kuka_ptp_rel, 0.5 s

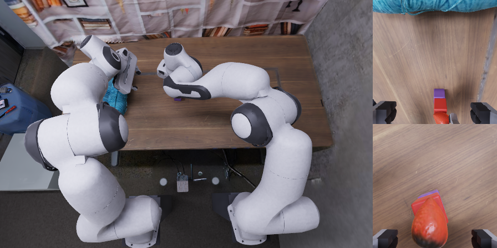R joints 1 44 31 -93 -29 131 -65, 614 68 119, 2 0 -100, 45 89 1, 76. L joints 7 25 1 -107 -32 119 -10, 606 264 188, -7 -47 -88, 99 -13 -1, 77. Camera 68 27 1041, 33 0 -94, -3 -100 -1

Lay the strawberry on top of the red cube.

R: PTP_REL {A1 -0.42, A2 -2.67, A3 0.87, A4 0.54, A5 1.97, A6 -3.04, A7 -1.26}
R: GRIP(78.0)
L: GRIP(78.0)
